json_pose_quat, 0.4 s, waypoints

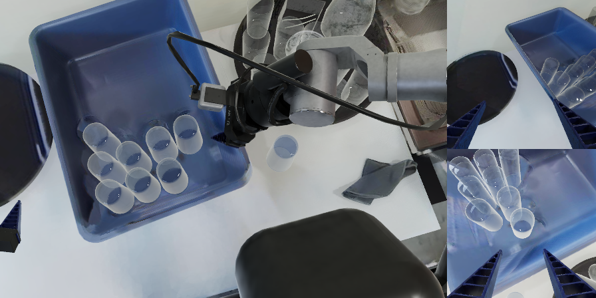R 408 -1 174, 20 56 -80, 94 -34 0, 64. L 339 422 268, 77 -29 -58, -36 -93 -2, 103. Camera 130 58 1013, 25 -7 -97, -26 -97 0
{"right": {"position": [0.408, -0.001, 0.174], "rotation": [0.180, -0.775, -0.547, -0.259], "gripper": 0.064}, "left": {"position": [0.339, 0.422, 0.268], "rotation": [0.076, 0.872, -0.169, 0.454], "gripper": 0.103}}

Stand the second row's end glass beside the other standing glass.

{"right": {"position": [0.424, 0.042, 0.130], "rotation": [0.186, -0.770, -0.553, -0.259]}}
